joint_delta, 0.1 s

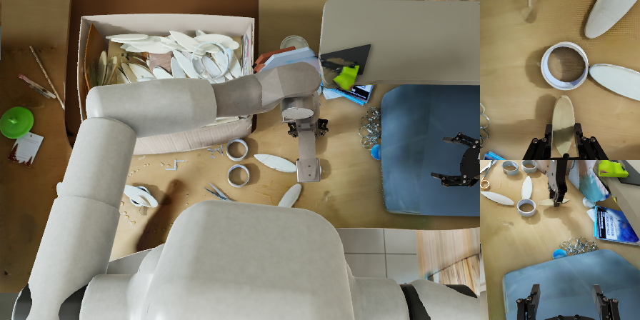R joints 51 112 -84 -101 44 -26 51, 284 -408 152, 36 61 -71, 93 -33 18, 69. L joints -78 -6 106 -65 10 -15 -60, 372 -154 25, 0 -19 -98, -3 98 -19, 28. Camera 52 6 1021, 25 0 -97, 1 -100 0

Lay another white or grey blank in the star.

R500500500500500500500501 L505495504508505493504472
